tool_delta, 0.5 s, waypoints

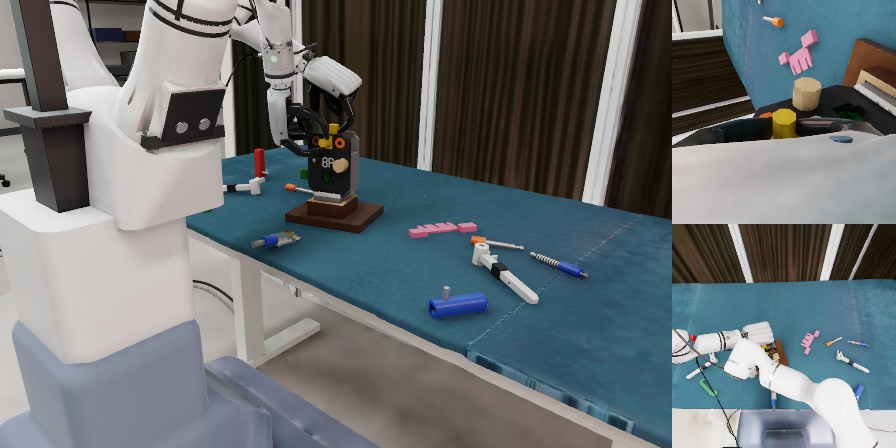R -22 205 1010, 86 50 -13, -48 86 14, 15, tips -8 100 115, -25 114 146, -24 69 86, -40 74 73, -55 78 62. L -5 189 1049, 0 100 -2, 91 -1 -42, 17, tips -13 97 116, 3 116 149, 10 72 83, 28 75 80, 45 79 71. Camera 377, 0 35 94, 100 0 0

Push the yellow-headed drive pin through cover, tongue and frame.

R504501500500500501485t500500501i500500500 L499500500500499501483t500500501i500499500
